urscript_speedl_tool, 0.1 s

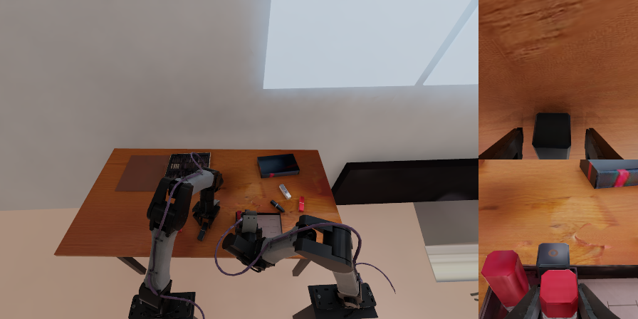R 36 818 396, 2 34 94, 100 0 -2, 20. L -146 863 395, -11 91 -39, 96 0 -27, 38. Camera 884, 0 75 67, 100 0 0

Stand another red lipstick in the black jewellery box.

speedl(in_tool([-0.013, 0.010, -0.004, -0.03, 0.00, -0.08]), a=5) # right
rq_move(162) # right
speedl(in_tool([0.000, 0.000, 0.000, 0.01, -0.09, 0.07]), a=5) # left
rq_move(255) # left
